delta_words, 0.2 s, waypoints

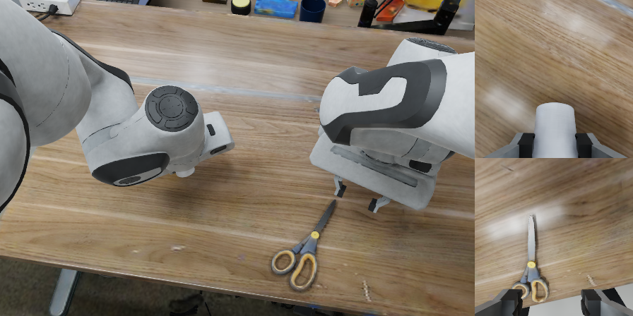R 208 676 339, -19 91 -36, 88 0 -47, 48. L -107 727 436, -7 96 26, 92 -4 39, 30. Camera 794, 0 85 53, 100 0 0

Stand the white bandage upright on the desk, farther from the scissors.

R left 15 down 30 away 23 tipnear 3 cw 3 tipleft 2 close 1 L left 19 up 21 away 5 tipnear 6 ccw 3 tipright 2 close 2
